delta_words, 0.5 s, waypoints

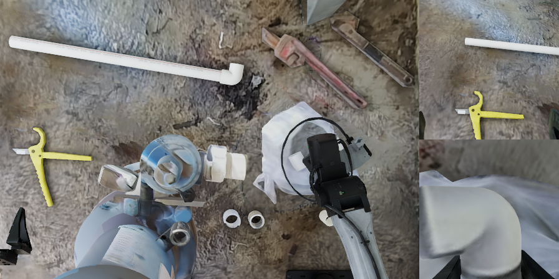R 320 954 -144, 27 95 14, 61 -5 -79, 41. L -386 754 -217, 2 55 84, 100 -2 -1, 98. Camera 1060, 4 99 -10, 100 -4 0

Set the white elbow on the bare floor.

R right 58 up 53 near 42 tipright 1 close 6 L tipaway 0
